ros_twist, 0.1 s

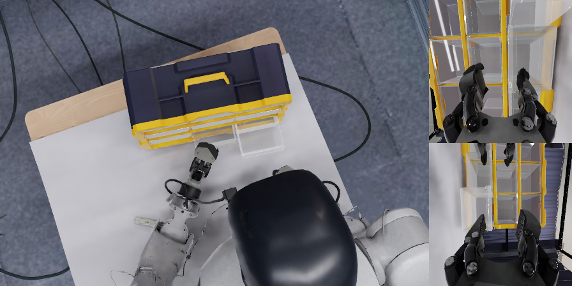R 248 -133 121, 84 53 9, -11 0 99, 56. L 375 17 118, 74 -67 5, 7 0 -100, 56. Camera 126 90 1815, 15 -5 -99, -34 -94 0

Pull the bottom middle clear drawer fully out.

right_twist: {linear: {x: 0.000, y: 0.000, z: 0.000}, angular: {x: 0.00, y: 0.00, z: 0.00}}
right_gripper: {position: 0.055}
left_twist: {linear: {x: -0.136, y: 0.013, z: 0.000}, angular: {x: 0.01, y: -0.01, z: -0.02}}
left_gripper: {position: 0.055}
